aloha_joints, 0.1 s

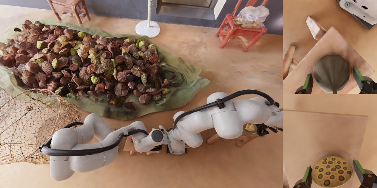R joints -66 -3 -20 -124 -3 121 -1, 25 -827 267, -3 1 -100, -99 -13 3, 88. L joints -43 -38 -61 -155 -39 125 -26, -68 -63 179, 3 2 -100, -70 -71 -3, 88. Camera -195 33 1257, 46 -2 -89, 0 -100 2
[-0.753, -0.664, -1.057, -2.698, -0.682, 2.189, -0.456, 1.00, -1.152, -0.058, -0.352, -2.172, -0.052, 2.113, -0.017, 1.00]

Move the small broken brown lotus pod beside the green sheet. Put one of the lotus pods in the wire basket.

[-0.748, -0.655, -1.064, -2.701, -0.682, 2.200, -0.447, 0.54, -1.152, -0.054, -0.353, -2.175, -0.051, 2.120, -0.018, 0.54]
